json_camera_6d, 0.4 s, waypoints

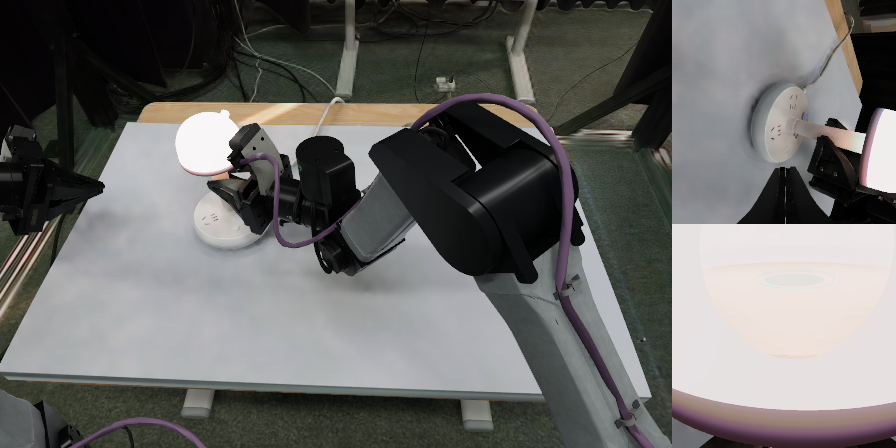R -164 -62 676, -90 -26 34, 42 -71 57, 22. L -318 -48 617, 63 -6 77, 45 -78 -43, 0. Camera 565, -3 -64 -77
{"right": {"position": [-0.164, -0.062, 0.676], "rotation": [-0.091, -0.658, -0.748, 0.423, -0.705, 0.569], "gripper": 0.022}, "left": {"position": [-0.318, -0.048, 0.617], "rotation": [-0.627, -0.621, 0.471, 0.453, -0.782, -0.428], "gripper": 0.000}}

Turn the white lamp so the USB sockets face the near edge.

{"right": {"position": [-0.162, -0.083, 0.649], "rotation": [-0.069, -0.647, -0.760, 0.659, -0.601, 0.452], "gripper": 0.000}, "left": {"position": [-0.318, -0.048, 0.617], "rotation": [-0.626, -0.622, 0.470, 0.453, -0.781, -0.429], "gripper": 0.000}}
